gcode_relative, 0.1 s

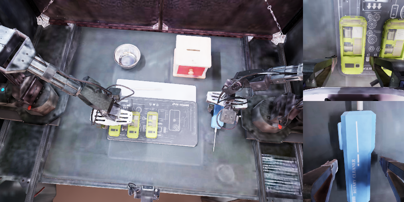R 16 -273 20, -21 3 -98, 13 99 0, 63. L -85 153 24, -1 0 -100, 2 -100 0, 62. Camera -293 4 865, 37 1 -93, 7 -100 2

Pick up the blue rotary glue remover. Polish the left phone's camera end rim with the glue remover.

T1 G91 G1 X0.0 Y0.0 Z0.0 A0.0 B0.0 C0.0 S59.6
T2 G91 G1 X-0.3 Y-0.4 Z0.2 A0.0 B0.0 C0.0 S58.9
